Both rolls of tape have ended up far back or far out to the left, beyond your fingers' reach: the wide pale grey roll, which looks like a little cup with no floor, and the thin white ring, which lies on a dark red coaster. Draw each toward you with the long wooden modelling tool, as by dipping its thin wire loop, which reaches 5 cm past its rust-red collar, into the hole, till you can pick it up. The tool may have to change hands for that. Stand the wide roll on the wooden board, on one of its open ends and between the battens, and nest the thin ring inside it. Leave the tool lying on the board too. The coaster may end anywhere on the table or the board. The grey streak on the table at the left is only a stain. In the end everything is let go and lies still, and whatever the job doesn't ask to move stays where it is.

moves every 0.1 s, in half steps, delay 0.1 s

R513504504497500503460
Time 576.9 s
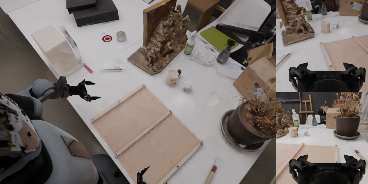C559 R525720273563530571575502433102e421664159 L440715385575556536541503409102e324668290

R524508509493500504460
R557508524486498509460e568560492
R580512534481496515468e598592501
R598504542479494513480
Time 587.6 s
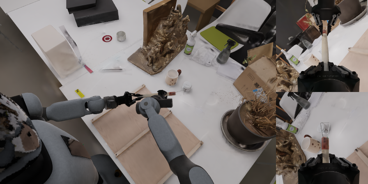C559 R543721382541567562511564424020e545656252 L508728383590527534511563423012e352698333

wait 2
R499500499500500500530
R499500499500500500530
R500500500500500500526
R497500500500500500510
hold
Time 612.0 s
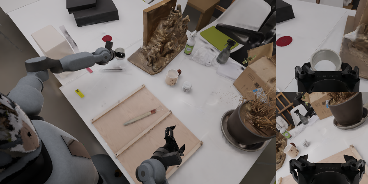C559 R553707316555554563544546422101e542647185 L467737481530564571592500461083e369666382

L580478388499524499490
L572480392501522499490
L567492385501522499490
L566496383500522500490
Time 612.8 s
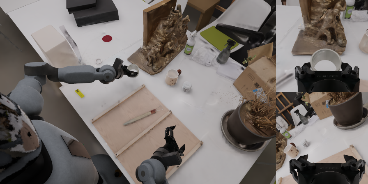C559 R553707316555554563544546422101e542647185 L493736434550564558576501435083e366671378

L546516375499520499490
L545520373499520499490
L546520375500520500490
L547522371500520500490
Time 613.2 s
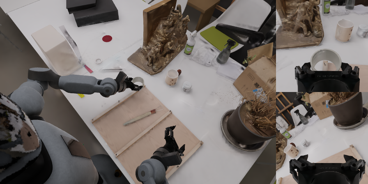C559 R553707316555554563544546422101e542647185 L502740409557564551566500425083e369677375

L540526387499516499490e520544472
L534534400499514499490e519542471
L517546447500508500490
L505556480
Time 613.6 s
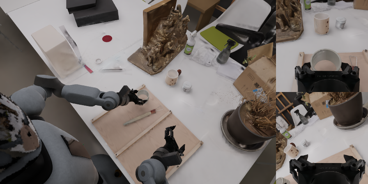C559 R553707316555554563544546422101e542647185 L509746389563564544558499419083e372684371

L497546506
L496532502
L500512503500500500519
L500506503500500500519
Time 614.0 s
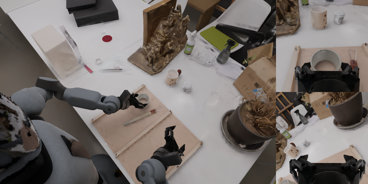C559 R553707316555554563544546422101e542647185 L509753390562564545559500419090e373686369

L500502500500500500516
L500502500500500500505
hold
hold
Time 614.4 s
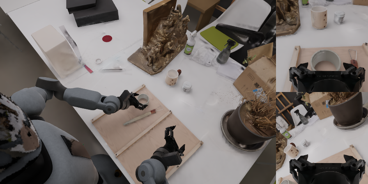C559 R553707316555554563544546422101e542647185 L509753390562564545559500419100e372686369

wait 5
L493492496
L486484489
L467462477
L454446468
L449426461
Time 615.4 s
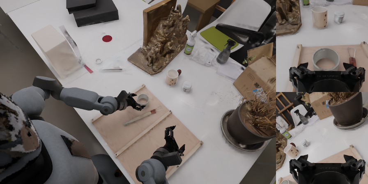C559 R553707316555554563544546422101e542647185 L502748386562564545559500419100e367682370

L449412458
L448436509494490500460
L449470557490480502460e466472501
L447492604492472503460e472478498
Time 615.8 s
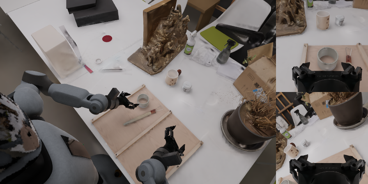C559 R553707316555554563544546422101e542647185 L492736388558567547565497424072e359675372

L444506612487470505460
L442510624489468506468
L443508625490468505480
L442510621489468506493
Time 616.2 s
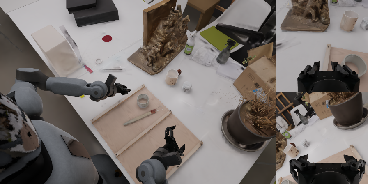C559 R553707316555554563544546422101e542647185 L479739412543574551581492442029e356671373

L440508622489468506500e500498500
L439508621489468506500e503504500
L434512617487466505500
L429512611487466505500
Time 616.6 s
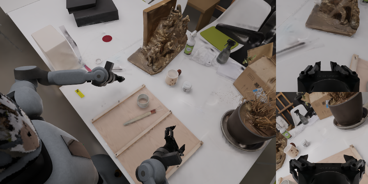C559 R553707316555554563544546422101e542647185 L468742432530580552591491460028e357670374

L424510610487466505500
L420510606486464506500
L417510606486462506500
L414512600486462506500
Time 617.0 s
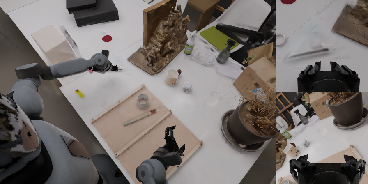C559 R553707316555554563544546422101e542647185 L452744453515586549598492485028e360670376

L408514595483462506500
L407512594485462505500e535488524
L404512594485462505500e543486530
L409512582486466506500
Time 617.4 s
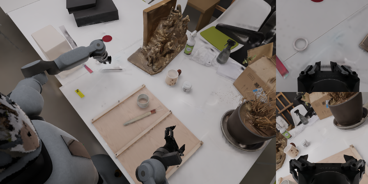C559 R553707316555554563544546422101e542647185 L435747471500592540599496511028e368670380

L422512572487468505500
L449512545490478505500
L463506531494486503500e523478519
L483504512497494500500e506478514
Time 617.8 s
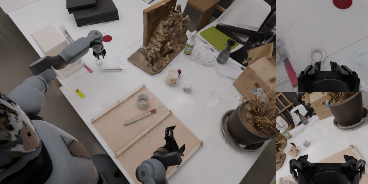C559 R553707316555554563544546422101e542647185 L424750481492594533596499526028e376669384

L488498507
L497496503
L500496503
L501496501
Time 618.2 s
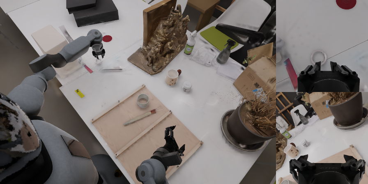C559 R553707316555554563544546422101e542647185 L423750482491594533596500528028e376667385

L500496503
L500496503
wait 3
L499508507
L496518513
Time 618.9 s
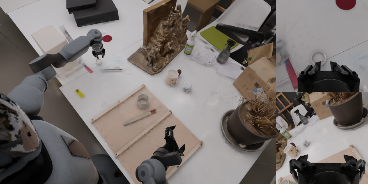C559 R553707316555554563544546422101e542647185 L422749483491594533596499528028e377667385

L496534519
L496546521
L495544511e527494509
L494536503e514492508
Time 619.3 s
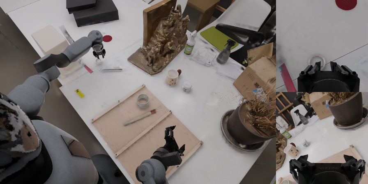C559 R553707316555554563544546422101e542647185 L422758486491594533596499527028e381667386

L494520503
L496512502
L503508497500500500471
L503506497500500500471
